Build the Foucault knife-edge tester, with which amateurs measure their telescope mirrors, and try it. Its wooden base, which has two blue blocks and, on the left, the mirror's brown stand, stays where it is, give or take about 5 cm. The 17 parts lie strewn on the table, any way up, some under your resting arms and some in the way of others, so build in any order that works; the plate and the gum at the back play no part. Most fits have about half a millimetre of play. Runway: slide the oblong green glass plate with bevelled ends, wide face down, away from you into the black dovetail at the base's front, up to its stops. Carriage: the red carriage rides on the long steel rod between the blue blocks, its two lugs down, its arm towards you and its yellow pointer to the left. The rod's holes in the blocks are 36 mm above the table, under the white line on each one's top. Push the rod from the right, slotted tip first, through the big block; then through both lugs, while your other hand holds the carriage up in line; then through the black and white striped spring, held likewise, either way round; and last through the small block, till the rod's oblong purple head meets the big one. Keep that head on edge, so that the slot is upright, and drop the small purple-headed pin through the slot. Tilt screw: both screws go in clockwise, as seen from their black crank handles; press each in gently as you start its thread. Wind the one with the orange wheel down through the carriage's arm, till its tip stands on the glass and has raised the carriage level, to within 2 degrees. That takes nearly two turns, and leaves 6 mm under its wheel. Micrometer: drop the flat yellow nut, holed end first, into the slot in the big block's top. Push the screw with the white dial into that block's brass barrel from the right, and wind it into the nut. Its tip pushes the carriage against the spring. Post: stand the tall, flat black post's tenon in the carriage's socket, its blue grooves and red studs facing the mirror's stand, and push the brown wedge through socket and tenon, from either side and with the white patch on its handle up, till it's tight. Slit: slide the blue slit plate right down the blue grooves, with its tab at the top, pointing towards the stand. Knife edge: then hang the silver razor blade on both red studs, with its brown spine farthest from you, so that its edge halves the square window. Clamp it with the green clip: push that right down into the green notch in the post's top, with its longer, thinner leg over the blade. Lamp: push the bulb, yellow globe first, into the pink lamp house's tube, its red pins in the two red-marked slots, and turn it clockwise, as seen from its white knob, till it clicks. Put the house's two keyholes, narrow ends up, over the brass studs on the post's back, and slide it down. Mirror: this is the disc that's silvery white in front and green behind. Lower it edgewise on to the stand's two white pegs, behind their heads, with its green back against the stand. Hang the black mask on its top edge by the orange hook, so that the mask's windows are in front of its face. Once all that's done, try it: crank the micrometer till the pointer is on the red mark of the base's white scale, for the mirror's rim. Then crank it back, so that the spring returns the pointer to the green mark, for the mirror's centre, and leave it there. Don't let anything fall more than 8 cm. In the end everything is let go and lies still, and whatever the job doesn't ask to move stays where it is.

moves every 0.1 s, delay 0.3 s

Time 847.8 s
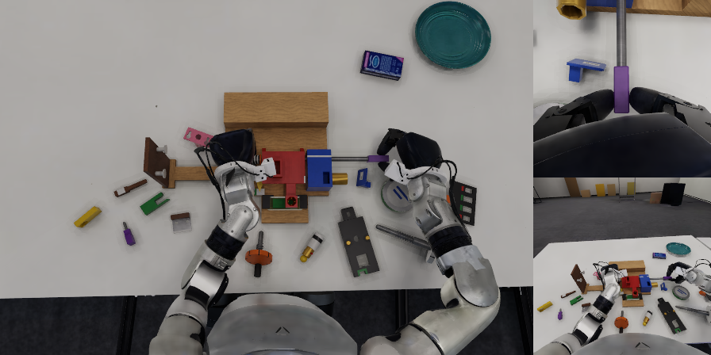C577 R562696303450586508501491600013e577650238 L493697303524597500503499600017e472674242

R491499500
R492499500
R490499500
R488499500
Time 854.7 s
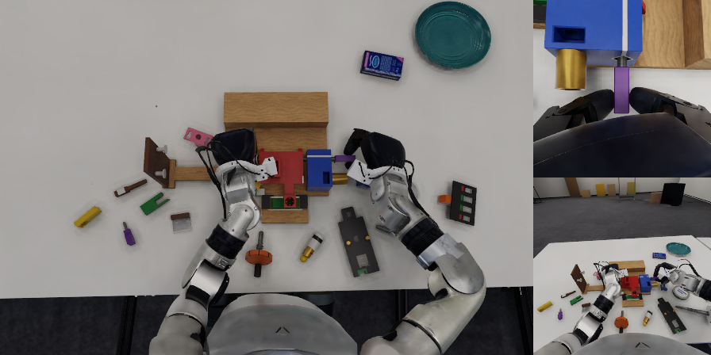C577 R545696303449586508500491600013e573651242 L494697304524597500504499600026e472674243

R506500500
R506500500
R506500500
R506500500
R506500500
R506500500 L496490500
R506500500 L491480499
R506500500 L483467503501500494500
R506500500 L478458507503500489500
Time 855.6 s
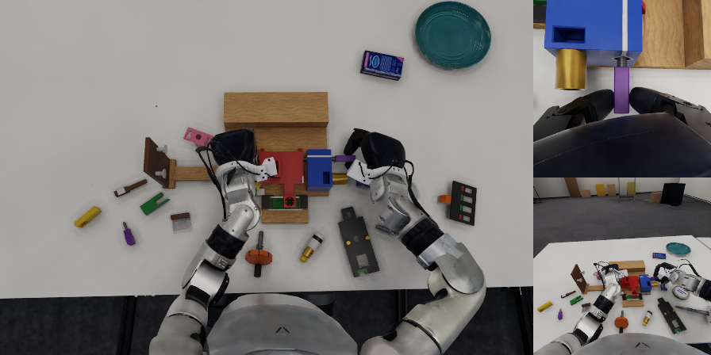C577 R545696303449586508500491600013e573651242 L494697304523597499504500600026e472673243

R506500500 L471450511506500481500
R506500500 L467445513509502477500
R506500500 L465440514514502475500
R506500500 L466437513517503476500
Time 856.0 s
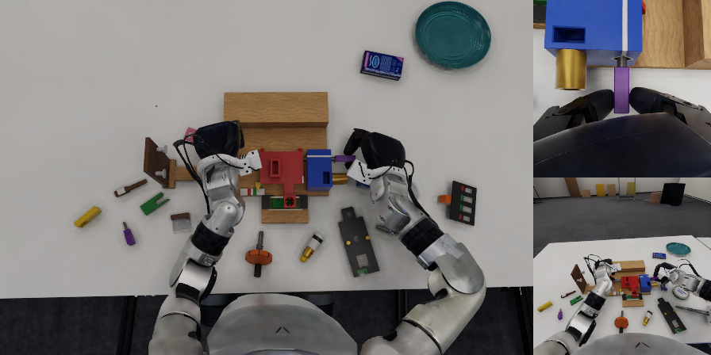C577 R545696303449586508500491600013e573651242 L486687305529596501503498600026e466672245

R506500500 L466435511520502478500
R506500500 L465433509522502479500
R506500500 L466432504525502481500
R506500500 L466432500526501482500
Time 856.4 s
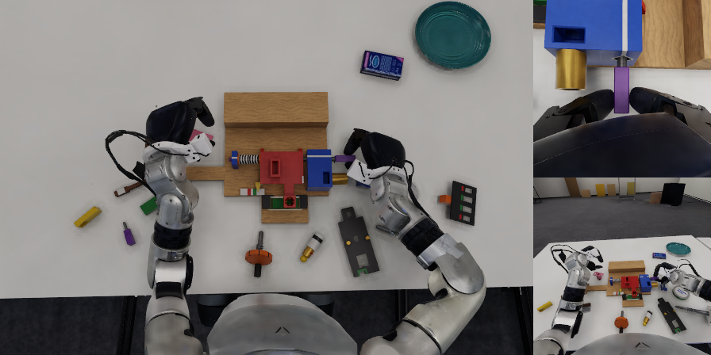C577 R545696303449586508500491600013e573651242 L473668310552584514500483599027e457668247

R506500500 L466433494527501484500
R506500500 L467433489528501486500
R506500500 L470434480530503488500
R506500500 L472435474530503489500
